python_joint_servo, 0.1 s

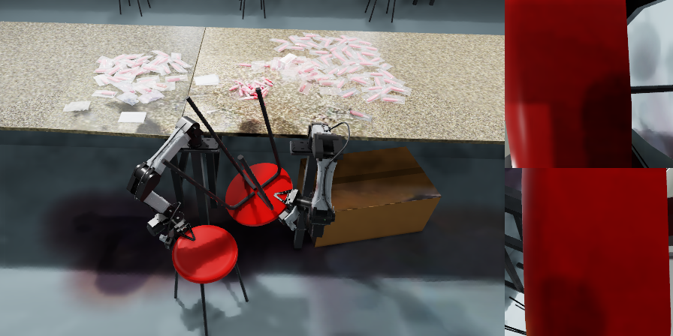R joints 176 151 88 -89 61 46, -271 -95 -4, 48 84 -24, -16 35 92, 25. L joints 139 206 91 25 -84 -1, -267 268 -319, -65 -76 -10, 6 8 -99, 40. Camera -1225 3 1098, 71 0 -70, 2 -100 2
right.servo_j([3.078, 2.634, 1.543, -1.548, 1.062, 0.805])
right.gripper.move(0.025)
left.servo_j([2.434, 3.587, 1.581, 0.433, -1.470, -0.014])
left.gripper.move(0.040)

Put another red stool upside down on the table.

right.servo_j([3.084, 2.471, 1.260, -1.579, 1.219, 1.244])
right.gripper.move(0.000)
left.servo_j([2.436, 3.583, 1.583, 0.416, -1.489, 0.005])
left.gripper.move(0.000)
